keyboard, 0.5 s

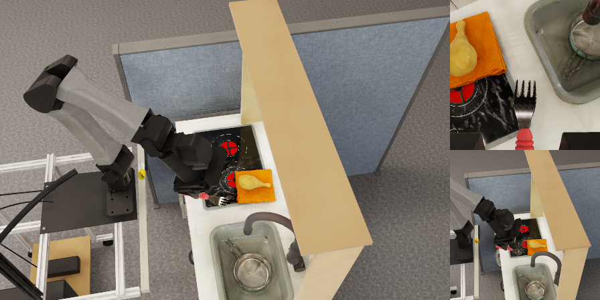R -82 990 587, 48 88 -7, -24 5 -97, 18. Camera 1124, 0 81 59, 100 1 0

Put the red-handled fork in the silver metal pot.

> d8 f11 s128 i4 q1 x12
